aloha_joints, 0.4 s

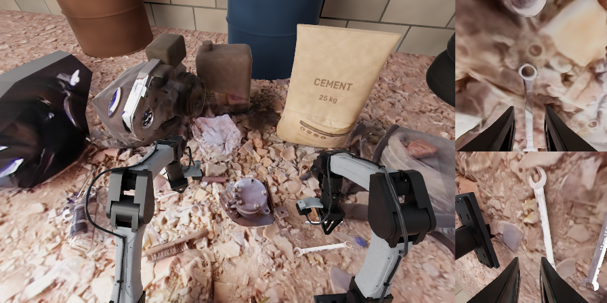R joints 4 111 75 -86 -4 -79, 217 -281 107, -54 4 -84, 83 -13 -54, 23. L joints -10 136 108 -62 0 61, 444 227 44, -1 0 -100, -95 -31 1, 32. Camera -51 41 850, 64 -2 -77, -5 -100 -2
[-0.182, 2.371, 1.879, -1.090, 0.000, 1.072, 0.33, 0.066, 1.945, 1.304, -1.500, -0.078, -1.386, 0.24]

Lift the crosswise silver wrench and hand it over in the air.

[-0.182, 2.401, 1.839, -1.017, -0.002, 1.073, 0.33, 0.066, 1.945, 1.304, -1.500, -0.078, -1.386, 0.25]
